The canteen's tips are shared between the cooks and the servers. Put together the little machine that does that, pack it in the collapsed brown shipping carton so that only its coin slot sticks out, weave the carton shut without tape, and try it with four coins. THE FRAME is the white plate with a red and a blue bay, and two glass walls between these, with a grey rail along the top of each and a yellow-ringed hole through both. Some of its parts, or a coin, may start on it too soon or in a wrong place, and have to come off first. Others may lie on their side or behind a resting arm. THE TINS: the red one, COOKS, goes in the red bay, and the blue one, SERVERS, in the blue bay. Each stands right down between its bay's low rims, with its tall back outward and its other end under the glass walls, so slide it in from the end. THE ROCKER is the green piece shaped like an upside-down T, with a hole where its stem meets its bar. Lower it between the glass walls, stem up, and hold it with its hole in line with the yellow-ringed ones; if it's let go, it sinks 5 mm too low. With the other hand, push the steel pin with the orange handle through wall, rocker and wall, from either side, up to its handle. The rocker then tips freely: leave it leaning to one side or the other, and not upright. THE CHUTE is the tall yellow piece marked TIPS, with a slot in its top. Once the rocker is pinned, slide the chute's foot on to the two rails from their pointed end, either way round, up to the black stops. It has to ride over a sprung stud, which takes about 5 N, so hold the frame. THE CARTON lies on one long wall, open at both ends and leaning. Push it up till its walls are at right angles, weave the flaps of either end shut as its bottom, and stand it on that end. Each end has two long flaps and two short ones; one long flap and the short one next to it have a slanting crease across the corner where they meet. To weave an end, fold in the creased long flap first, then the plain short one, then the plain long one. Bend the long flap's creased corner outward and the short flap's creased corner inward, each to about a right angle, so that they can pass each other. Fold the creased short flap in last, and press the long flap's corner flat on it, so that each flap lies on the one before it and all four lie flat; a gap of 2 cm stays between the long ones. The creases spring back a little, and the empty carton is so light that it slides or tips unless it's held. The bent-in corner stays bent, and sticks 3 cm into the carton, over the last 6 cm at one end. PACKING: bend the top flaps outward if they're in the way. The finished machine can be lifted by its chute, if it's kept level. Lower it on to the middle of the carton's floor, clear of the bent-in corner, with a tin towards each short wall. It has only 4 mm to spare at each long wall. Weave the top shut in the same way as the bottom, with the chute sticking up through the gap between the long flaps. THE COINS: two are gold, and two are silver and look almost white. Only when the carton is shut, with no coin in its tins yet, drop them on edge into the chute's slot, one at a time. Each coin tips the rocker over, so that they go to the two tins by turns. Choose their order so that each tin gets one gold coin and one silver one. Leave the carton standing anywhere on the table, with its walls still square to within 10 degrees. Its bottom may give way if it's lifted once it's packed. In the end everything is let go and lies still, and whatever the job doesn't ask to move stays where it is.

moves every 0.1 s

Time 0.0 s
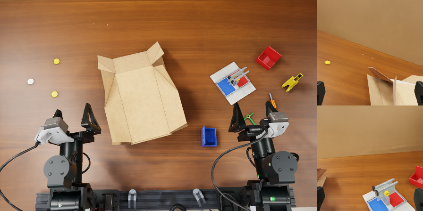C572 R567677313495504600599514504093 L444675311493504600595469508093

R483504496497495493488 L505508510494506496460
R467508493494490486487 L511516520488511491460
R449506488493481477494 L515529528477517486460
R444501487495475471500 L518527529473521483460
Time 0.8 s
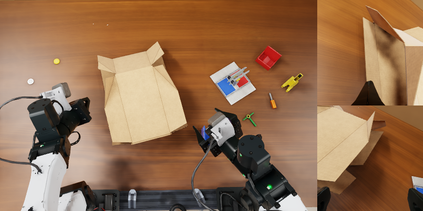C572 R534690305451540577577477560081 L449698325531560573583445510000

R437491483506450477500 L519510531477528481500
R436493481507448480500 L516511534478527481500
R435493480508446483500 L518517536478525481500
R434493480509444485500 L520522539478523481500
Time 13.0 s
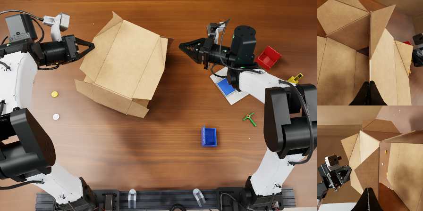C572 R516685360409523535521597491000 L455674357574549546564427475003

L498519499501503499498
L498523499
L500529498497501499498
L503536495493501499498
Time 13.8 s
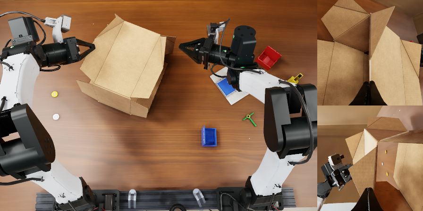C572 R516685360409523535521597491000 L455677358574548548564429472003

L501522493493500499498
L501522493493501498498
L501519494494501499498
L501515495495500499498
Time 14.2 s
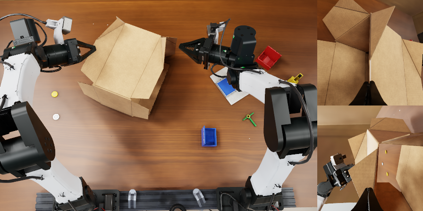C572 R516685360409523535521597491000 L455679358575547546563427473003

L500514496496500500498
L500514496496500501498
L499512497497500502498
L498512498497499502498
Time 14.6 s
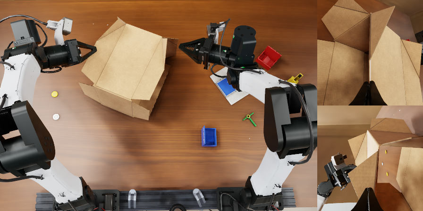C572 R516685360409523535521597491000 L455679357576546546561425473003

L498512498497499502498
L498512498497499502498
L499512498497499502498
L499512498497499503498
L499512497497499503498
L498512498497499503498
L498512498497499503498
L498512498497499503498
R485497505500504499500 L498511499497499503498
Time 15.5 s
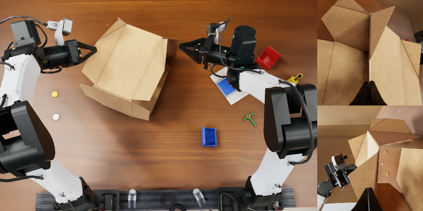C572 R516685360409523536521597491000 L456679357577545545560425473003

R469493510500509498500 L498511499497499503498
R462493508499508498500 L498511499497499503498
R465492509498507499500 L498511499498499503498
R473492511500505500500 L498511499498499503498
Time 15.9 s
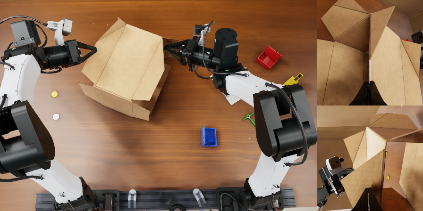C572 R504685359411526539523597488000 L456679357577545545560425473003

R472491509502503501500 L498511499497499503498
R493495515492502506500 L498512498497499503498
R515501520479502510500 L498511499497499504498
R529509535467504514500 L498511499497499504498
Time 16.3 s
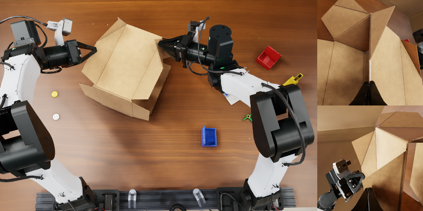C572 R501681362411524538517597480000 L455679357577545545560425473003

R535516549459506516500 L498511499498499504498
R533520553465506514500 L498511499498499504498
R528521550473505511500 L498511499498499504498
R519525530484502507500 L498512499497499504498
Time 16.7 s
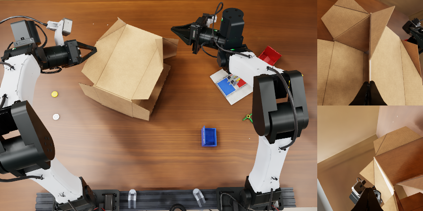C572 R510684376411525538503587451000 L455679357577545545560425473003

R512529512492501505500 L498512499497499503498
R507524503495500503500 L498511499497499504498
R506523501494499501500 L498511499498499504498
R506524501493500500500 L498511499498499504498
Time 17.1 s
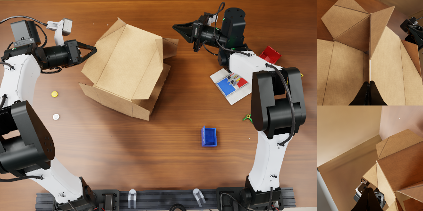C572 R511685378410522538500587451000 L455679357577545545560425473003

R506524502494500500500 L498511499497499504498
R506524502494500500500 L498512499497499503498
R506524502493500500500 L498511499498499504498
R507520502495500500500 L498511499498499504498
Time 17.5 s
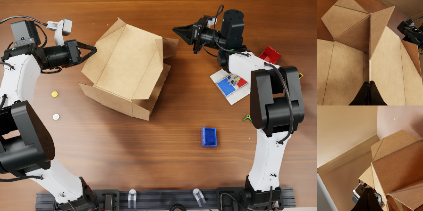C572 R512689378410523537500585447000 L455679357577545545560425473003

R506511502497501500500 L498511499497499504498
R503503501 L498512499497499503498
L498511499498499504498
L498511499498499504498
L498511499497499504498
L498511499497499503498
L498511499498499504498
R500501495501500500500 L498511499498499504498
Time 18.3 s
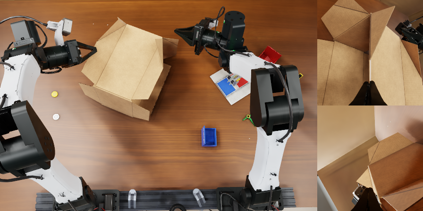C572 R513691378410524537500584446000 L455679357577545545560425473003

R501503489502499500500 L498511499497499504498
R497505483 L498512499497499504498
R492502480502500499500 L498511499498499504498
R491496479 L498511499498499504498
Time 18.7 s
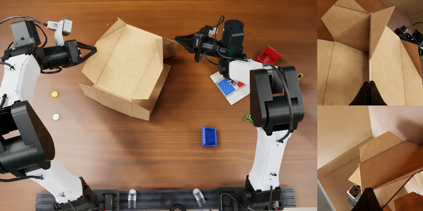C572 R513696373410525537500583444000 L455679357577545545560425473003

R491493478 L498511499497499504498
R486490480504501500500 L498511499497499504498
R484487482504501500500 L498511499498499504498
R480491489504501500500 L498511499498499504498
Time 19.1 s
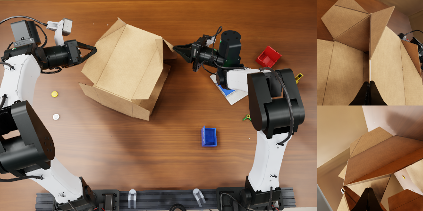C572 R512699367411525537500583444000 L456679357577545545560425473003

R478495497504500500500 L498511499498499504498
R496485482509498498500 L498511499497499504498
R514478463514496496500 L498511499497499504498
R521469445521495492500 L498511499498499504498
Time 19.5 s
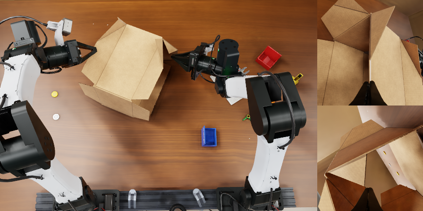C572 R511701358411527536503584446000 L455679357577545545560425473003

R521452441530494490500 L498511500498499504498
R496443449536495488500 L498511499498499504498
R470446454537496486500 L498511499497499504498
R452453459532497487500 L498511499497499504498
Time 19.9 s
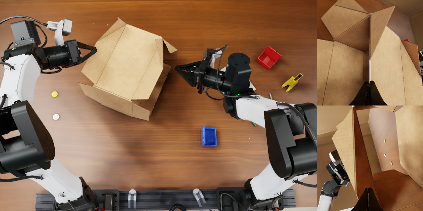C572 R509686340411525538516595473000 L456679357577545545560425473003

R445457460527498489500 L498511499498499504498
R456479476518501494500 L498511500498499504498
R467499489510503498500 L498511499498499504498
R491524498504504498500 L498511499497499504498
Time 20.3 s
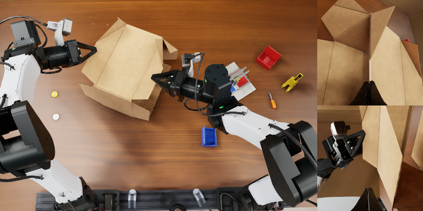C572 R494680331410522537521598492000 L456679357577545545560425473003

R508540499501503497500 L498511499497499504498
R507546499500503497500 L498511499498499504498
R499546500500502498500 L498511500498499504498
R487540508500503499500 L498511499498499504498
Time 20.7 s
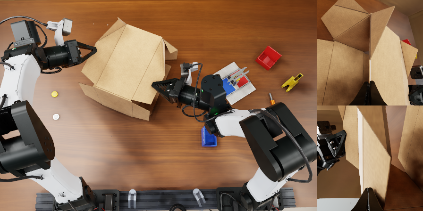C572 R495694331410522539521597493000 L456679357577545545560425473003

R479533515499504499500 L498511499497499504498
R475523514498503499500 L498511499497499504498
R474511514500501500500 L498511499498499504498
R479499512 L498511500498499504498
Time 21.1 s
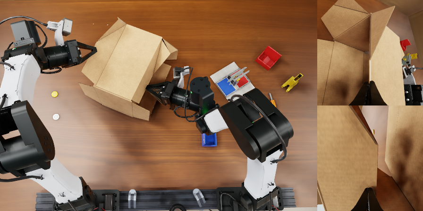C572 R490704333411526538523597488000 L456679357577545545560425473003

R482492511504502501500 L498511499498499504498
R500488494505501500500 L498511499497499504498
R516487480507501499500 L498511499497499504498
R530491460504500496500 L498511499498499504498
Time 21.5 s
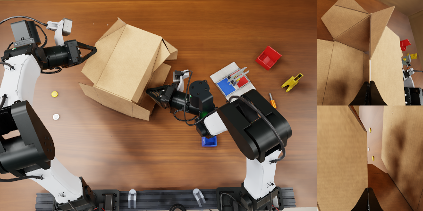C572 R491706328412529538525596487000 L456679357577545545560425473003

R536490452503500494500 L498511500498499504498
R528491449503502492500 L498511499498499504498
R518496448504503490500 L498511499497499504498
R489499459502504492500 L498511499497499504498
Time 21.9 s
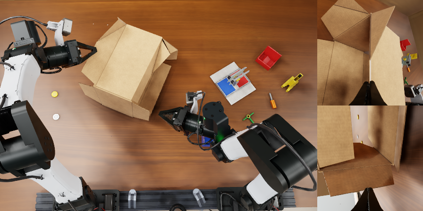C572 R500707309415538536534593484000 L456679357577545545560425473003

R463501470501504494500 L498511499498499504498
R458500488501504498500 L498511500498499504498
R463496504503506501500 L498511499498499504498
R475497516503506502500 L498511499497499504498
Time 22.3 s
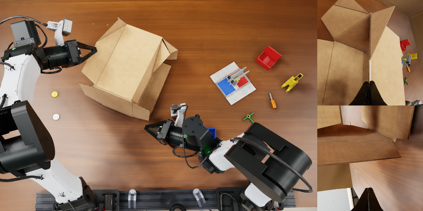C572 R488710301416542534539591484000 L456679357577545545560425473003

R483497517502504502500 L498511499497499504498
R490496513502503502500 L498511499498499504498
R492492510502502502500 L498511500498499504498
R493490508503502502500 L498511499498499504498
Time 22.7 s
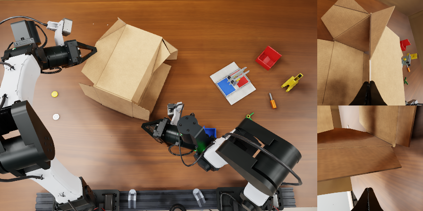C572 R487712303417543535539590482000 L456679357577545545560424473003

R493489508503502502500 L498511499497499504498
R494489508503502502500 L498512499497499504498
R493489508503502502500 L498511499498499504498
R495491506503501502500 L498511500498499504498
R497493503 L498511499498499504498
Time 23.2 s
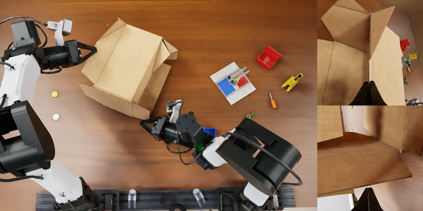C572 R485710305417542537538591483000 L456679357577545545560424473003

R498496500 L498511499497499504498
R498496500 L498511499497499504498
R498496500 L498511499498499504498
R498496500 L498511500498499504498
R499497499 L498511499498499504498
R499497499 L498511499497499504498
R499498500 L498511499497499504498
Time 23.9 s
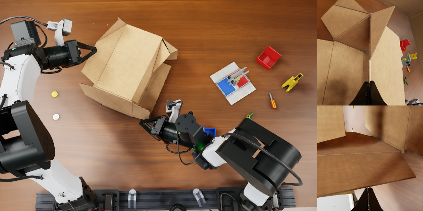C572 R485710305417541537538591483000 L456679357577545545560424473003

R500498500 L498511500498499504498
L498511500498499504498
L498511499498499504498
L498511499497499504498
L498511499497499504498
L498511500498499504498
R507500509501498500500 L498511500498499504498
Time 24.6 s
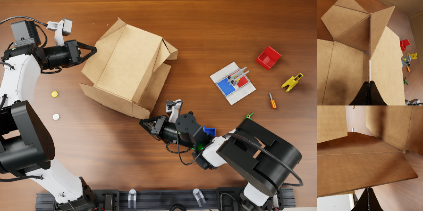C572 R485709305417541537538591484000 L456679357577545545560424473003

R513500519501496500500 L498511499498499504498
R514501529501497500500 L498511499497499504498
R512503533500498500500 L498511499497499504498
R502506533 L498511500498499504498
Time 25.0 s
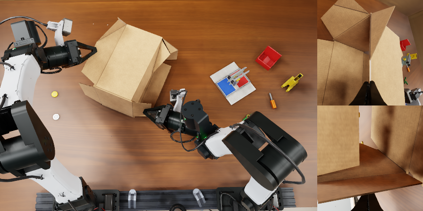C572 R488707315416538538536592487000 L456679357577545545560424473003

R496511532498499498500 L498511500498499504498
R488512525497500498500 L498511499498499504498
R484512519496501498500 L498511499497499504498
R490512512496502498500 L498511499497499504498
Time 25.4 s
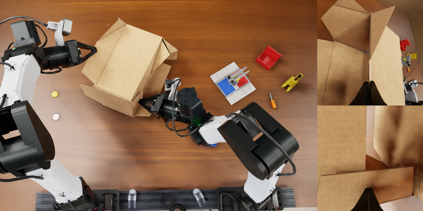C572 R484707322415539536536592487000 L456679357577545545560424473003

R496513508497502498500 L498511500498499504498
R518514499497500496500 L497511500498499504498
R536516493497499494500 L498511499498499504498
R553524490495499489500 L498511499498499504498
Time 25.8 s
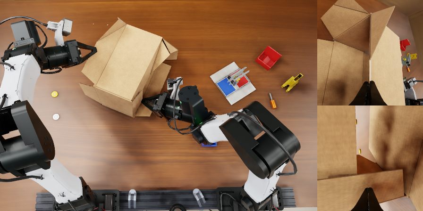C572 R486708323416541536539591485000 L456679357577545545560424473003

R561528490495499487500 L498511499498499504498
R544532500496499489500 L498511499497499504498
R528537508498498492500 L498511499497499504498
R509536506496498495500 L498511500498499504498
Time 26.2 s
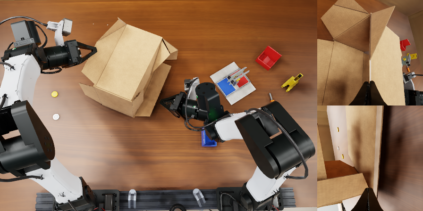C572 R502715324423552537548586482000 L456679357577545545560424473003

R497534504494499496500 L498511500498499504498
R495519502496500498500 L498511499498499504498
R498512501497501499500 L498511499497499504498
R500511498497501499500 L498511499497499504498
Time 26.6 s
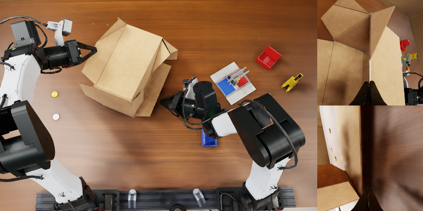C572 R502721326424554535551584480000 L456679357577545545560424473003

R501511498496501499500 L497511500498499504498
R501512497496500499500 L497511500498499504498
R501512497496500499500 L498511500498499504498
R501510498497501499500 L498511500498499504498
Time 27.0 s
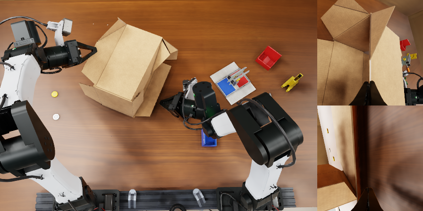C572 R502723326424556534551583478000 L456679357577545545560424473003

R500506499 L498511499498499504498
R500503500 L498511499498499504498
L498511499497499504498
L498511499497499504498
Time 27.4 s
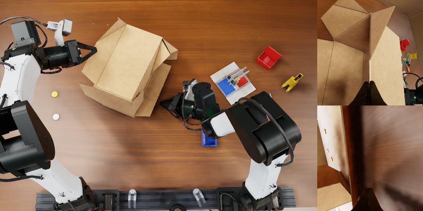C572 R502724325425556534551583477000 L456679357577545545560424473003

L498511500498499504498
L497511500498499504498
R490501504499500500500 L498511499498499504498
R480503507498500500500 L498511499498499504498
R478488509 L498511499498499504498
R483474508499501500500 L498511499497499504498
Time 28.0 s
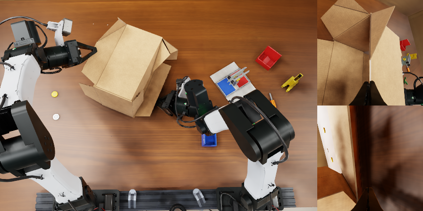C572 R496724327425558531552581475000 L456679357577545545560424473003

R484466510 L498511499497499504498
R479457515505502503500 L497511500498499504498
R474464517506501504500 L497511500498499504498
R474475515505500503500 L498511500498499504498
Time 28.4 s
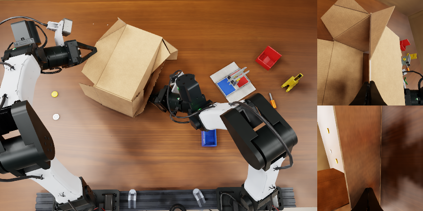C572 R490718329425559532553581474000 L456679357577545545560424473003

R482482511504500503500 L498511500498499504498
R489485509503500502500 L498511499498499504498
R493487507503500502500 L498511499497499504498
R493487507503500502500 L498511499497499504498
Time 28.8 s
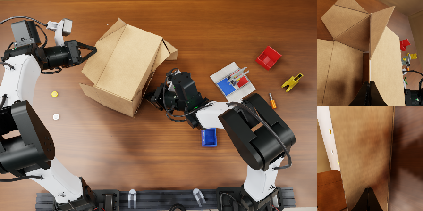C572 R488718330426559532553581475000 L456679357577545545560424473003

R513482508504497504500 L498511500498499504498
R531476509506495505500 L497511500498499504498
R545477525507494507500 L498511499498499504498
R554483538507495507500 L498511499498499504498
